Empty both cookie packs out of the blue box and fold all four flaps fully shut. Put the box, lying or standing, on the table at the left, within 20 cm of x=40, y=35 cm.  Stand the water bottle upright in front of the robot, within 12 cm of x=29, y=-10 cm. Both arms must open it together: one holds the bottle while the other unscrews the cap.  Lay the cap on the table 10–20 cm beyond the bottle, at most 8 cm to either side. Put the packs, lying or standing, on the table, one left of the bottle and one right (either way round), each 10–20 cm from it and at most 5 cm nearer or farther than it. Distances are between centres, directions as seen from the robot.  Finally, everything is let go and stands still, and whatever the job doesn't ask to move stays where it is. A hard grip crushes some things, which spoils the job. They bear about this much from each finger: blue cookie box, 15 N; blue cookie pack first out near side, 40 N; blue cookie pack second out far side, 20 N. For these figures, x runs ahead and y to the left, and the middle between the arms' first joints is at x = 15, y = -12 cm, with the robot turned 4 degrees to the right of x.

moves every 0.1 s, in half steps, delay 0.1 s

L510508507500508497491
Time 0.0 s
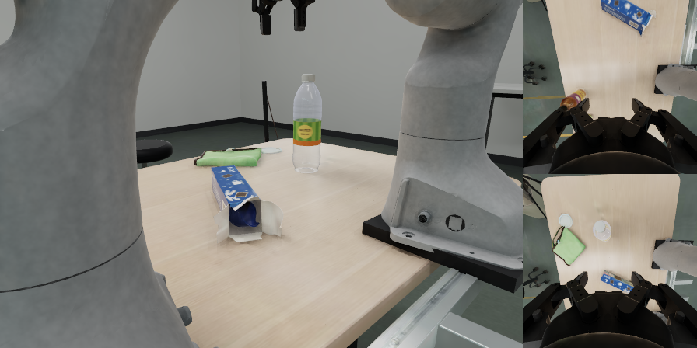C517 R509485444503600501566498425085e586401355 L413485366499600501564501423085e490400275

L522514512498516496491
L539528523497530492492
L556542531495542487500
L569556537494548483500
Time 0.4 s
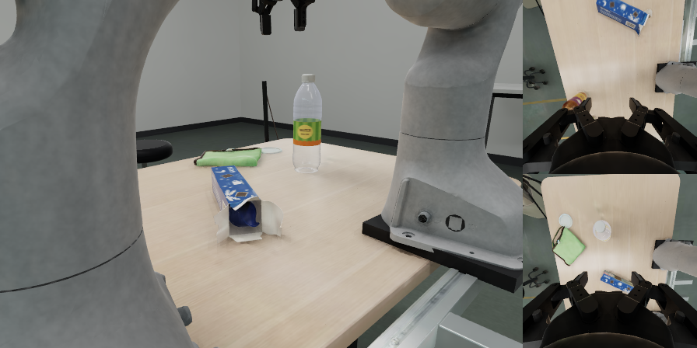C517 R509485444503600501566498425085e586401355 L415485368500600501557501418076e489400275

L575564540494552480500
L575566543494552480500
L574566544494554480500
L572564546494554480500
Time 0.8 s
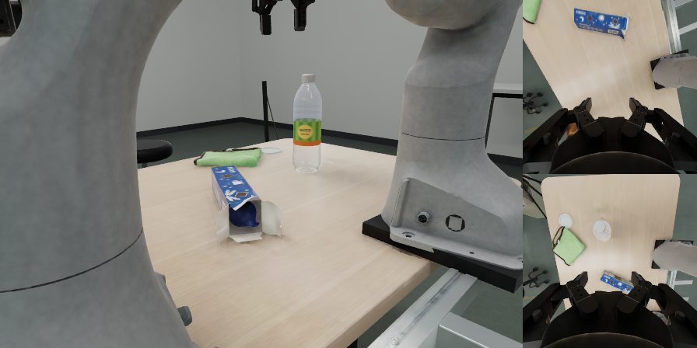C517 R509485444503600501566498425085e586401355 L426492373506600497534495406076e484398276

L572564546494552480500
L572562546494552480500
L571562547495552482500
L569560549495552482500
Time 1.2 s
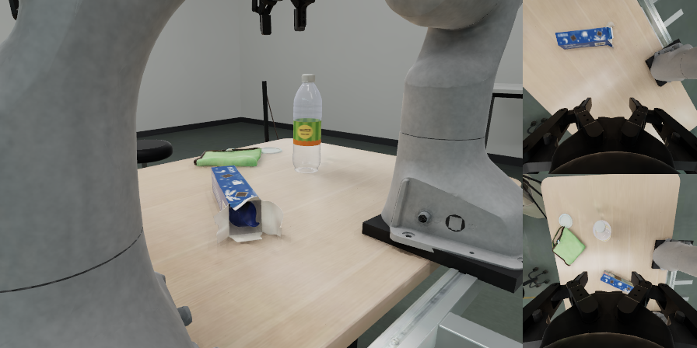C517 R509485444503600501566498425085e586401355 L436499378511599491507490401076e477395282

L570556552494554480500
L570556552494554480500
L570556554494552480500
L570558554494552480500
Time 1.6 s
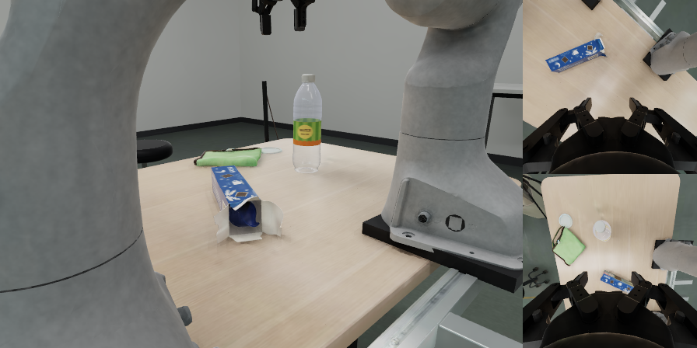C517 R509485444503600501566498425085e586401355 L446507383515598485479488403076e472393290

L571558553491552480500
L571558553491552480500
L571558553491552480500
L572560554494552480500
